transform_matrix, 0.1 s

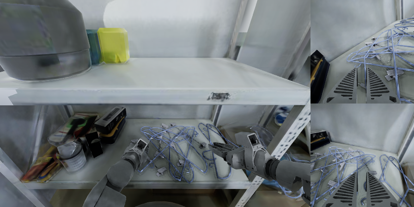R 454 -259 138, 80 29 -52, 34 -94 1, 24. L 528 81 75, 86 -18 -47, -39 -83 -40, 25. Base. Camera 34 23 617, 87 0 -50, 0 -100 0
right matrix: 0.487 0.340 0.805 0.454 0.180 -0.941 0.288 -0.259 0.855 0.005 -0.519 0.138; gripper: 0.024
left matrix: 0.316 -0.393 0.864 0.528 -0.529 -0.829 -0.183 0.081 0.788 -0.398 -0.470 0.075; gripper: 0.025
base: 0.000 0.000 0.000

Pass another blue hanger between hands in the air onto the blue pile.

right matrix: 0.487 0.339 0.805 0.454 0.180 -0.941 0.288 -0.258 0.855 0.004 -0.519 0.139; gripper: 0.026
left matrix: 0.319 -0.391 0.863 0.530 -0.532 -0.828 -0.178 0.082 0.784 -0.402 -0.472 0.070; gripper: 0.026
